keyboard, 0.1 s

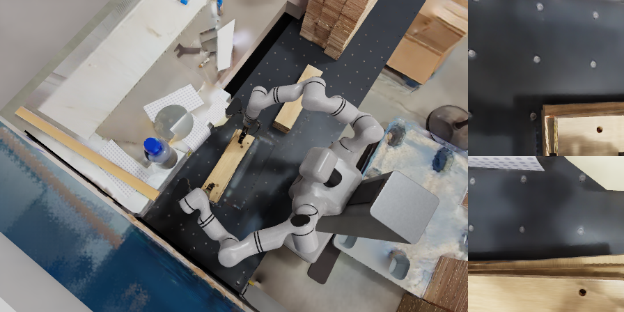R 52 1216 399, -13 98 -18, 49 22 84, 62. L -114 1213 126, 9 98 20, 50 -21 84, 62. Camera 1306, 0 97 24, 100 0 0

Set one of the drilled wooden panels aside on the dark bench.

R> d9 r10 s5 L> d9 r10 s5
